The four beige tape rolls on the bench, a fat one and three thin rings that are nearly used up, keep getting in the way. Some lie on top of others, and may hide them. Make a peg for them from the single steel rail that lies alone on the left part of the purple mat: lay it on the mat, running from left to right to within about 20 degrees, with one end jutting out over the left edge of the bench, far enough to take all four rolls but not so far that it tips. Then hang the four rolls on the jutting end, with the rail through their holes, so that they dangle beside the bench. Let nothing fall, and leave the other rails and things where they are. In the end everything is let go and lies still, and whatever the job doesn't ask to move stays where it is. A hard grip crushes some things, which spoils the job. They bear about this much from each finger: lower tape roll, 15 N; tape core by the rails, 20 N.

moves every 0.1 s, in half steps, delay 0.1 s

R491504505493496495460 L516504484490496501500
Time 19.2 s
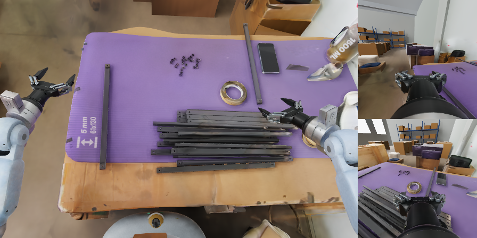C566 R603682349465558574590500543103e637636205 L410682375523526594597498477104e383689219

R481508509489494489460 L532506468480494503500
R474510514484490486460 L553496457478494503500e435426496
R474512514482490486472 L550500453476492505500
R474512516482490484485 L556506448475494507500
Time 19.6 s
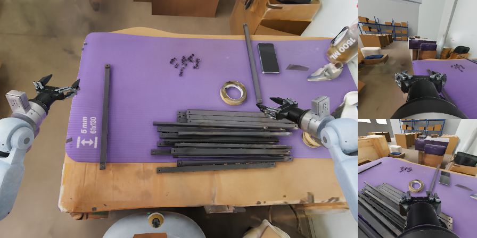C566 R597683352466569564587497549055e637628214 L416684367515542589599496485104e376680220

R476516513480490485493 L560508448473494506500e446398533
R474514516480490485500 L554502451473494506500e462406545
R478510517482490484500 L552500453475494507500
R482508516482490482500 L553500455474492505500
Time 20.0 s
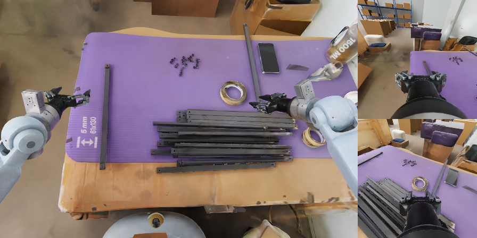C566 R591686355470581551582495557048e634614229 L425687356508561579600496493104e368664228

R478512515480492485500 L557500454474494503500e509470567
R480512515482490484500 L555498456474494505500
R482512515482490484500 L551498459476492505500
R491512509489496489500e452440551 L535494477488496502500e508472543
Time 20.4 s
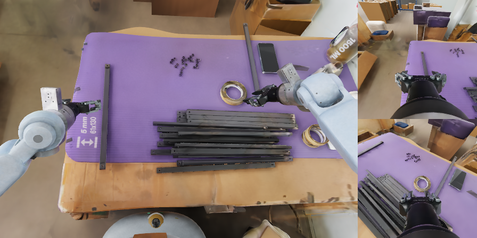C566 R585689357475590537577495564048e625598244 L436689346501577564600498501104e370659240

R493508509491496491500e451448545 L528496480490498501500e500458534
R495510509489496489500 L523500473484494504500
R487504512491494491500 L529500476486496502500
R493506507493496495500 L521500487492498501500e501458526
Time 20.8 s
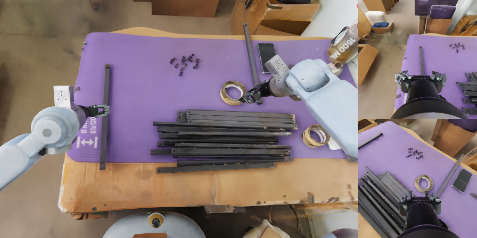C566 R582690359480593529574495567048e615588253 L442689341499582557600498504104e372653248

R497506506493498495500e452460531 L511500489492496503500e495444521
R497504504493498495500e444454532 L509500489492496503500
R503502504497498492500 L507498491494498503500
R503502506497500496500 L509500491494498501500
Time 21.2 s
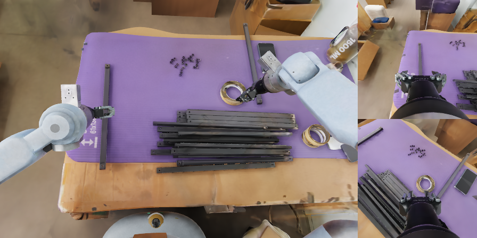C566 R581691360483595525573495568048e606582259 L444690338497585552600500506104e372645253

R496502503496498497500e458474522 L509500493494498501500
R497504504e449468525 L509500493494498501500
R501502504497498494500 L507500491e502462512
R504500501 L503498496e501474506
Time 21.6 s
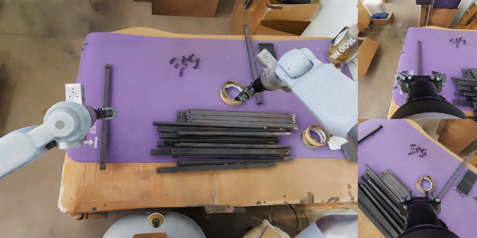C566 R579691360484596522572495569048e600579262 L446690336497587549600500508104e373640255

hold
hold
hold
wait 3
R491516511 L499520510498500500460
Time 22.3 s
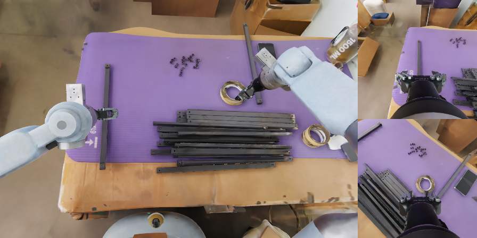C566 R579691360485596522572495570048e599579264 L446690336496587549600500507104e373639255

R483532520500504500500 L497538523498498500460
R473544528 L494554529498498500460
R472546530500504500500e448508547 L496558529498498500477e505486509
R477548527e443506546 L495556527498500500490e506478511
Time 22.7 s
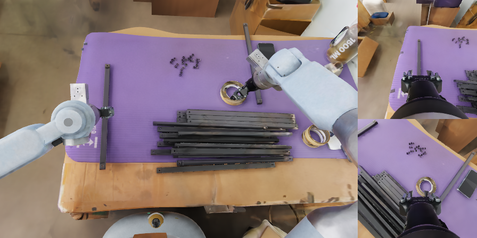C566 R574699366484596523574496567048e595582270 L447699340497588548600499508056e374640257

R490550519 L490546532
R499550510 L491540523
R499548504 L496538513
R497538504e478510519 L497532508e505488509
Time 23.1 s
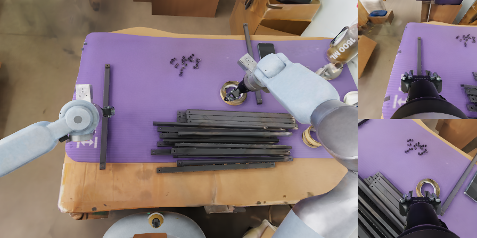C566 R573709368486596522574495567048e589585276 L446707345496587548600500508053e375638258

R498532502e474506520 L499530506e503482510
R504518501500500500480 L495514505500498502473
R504510501500502500480 L496504503500498502473
R500502502502500500472 L498504500500500502465
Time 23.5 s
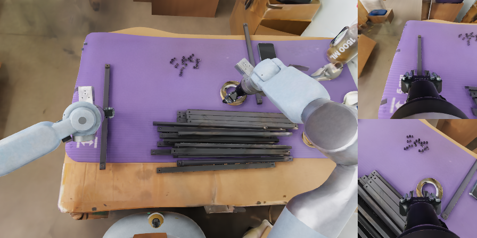C566 R573714368485596522574496567033e586587279 L445710346496587548600500508032e375636259

R498502502502500500482e482494504 L498504500500500500478
R498500500500500500489e479492507 L498502500500500500487e501480504
R500498498500500500492 L500502500500500500489e501476504
R500480500500500500492 L498478500500500500489
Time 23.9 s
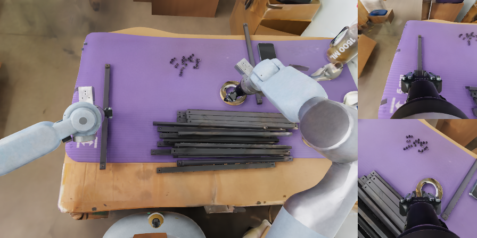C566 R573714368486596523574495567023e584585279 L445710346496587549600500508022e375635259

R498460500500500500492 L498456500500500500489
R491444507 L497444510500514500490
R487442510e470466490 L496442519502526500490
R483442512e463468495 L489462522502530500490
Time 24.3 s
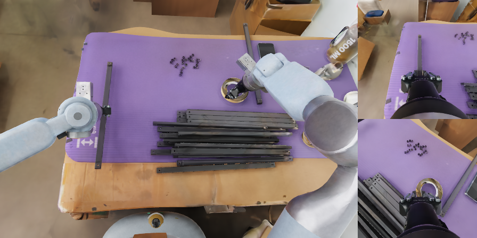C566 R571705368485596522574496567023e582581277 L446703346500588547600501498022e374630257

R484442518 L487480524502534500490e485468476
R486446518 L486494520500534500490e491426481
R486450516 L483494520500532502490
R489470511 L477494521501532504490
